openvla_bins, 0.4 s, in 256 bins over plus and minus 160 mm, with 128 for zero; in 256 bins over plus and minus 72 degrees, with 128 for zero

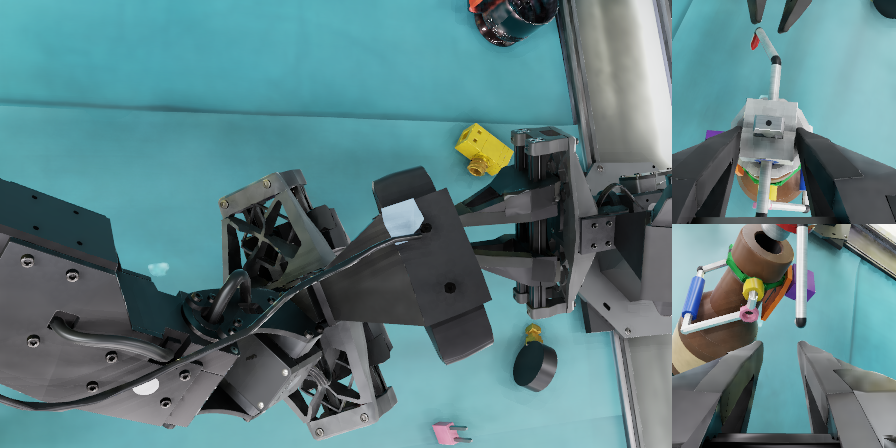R 90 10 612, -98 15 -13, -10 -93 -34, 17. L 13 36 519, 39 -10 91, 38 92 -6, 28. Camera 696, 37 -21 -90

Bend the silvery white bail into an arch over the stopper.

128 128 128 128 128 128 66 127 129 131 128 128 128 0
